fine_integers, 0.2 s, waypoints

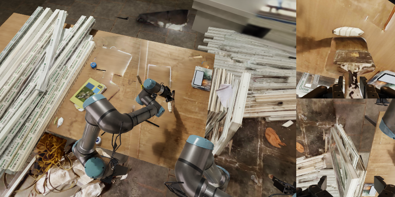R 197 -595 522, 48 1 -88, -1 100 0, 88. L 652 -8 207, 22 -60 -77, 94 34 0, 35. Camera 60 33 1358, 41 11 -90, 27 -96 0
19716,-59463,52161,-167,26384,90,8753,65198,-829,20676,14537,20678,-5177,3455

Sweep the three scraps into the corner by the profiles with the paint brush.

19708,-59443,52135,-165,26420,124,8760,63651,2894,20676,14630,20630,-5213,0
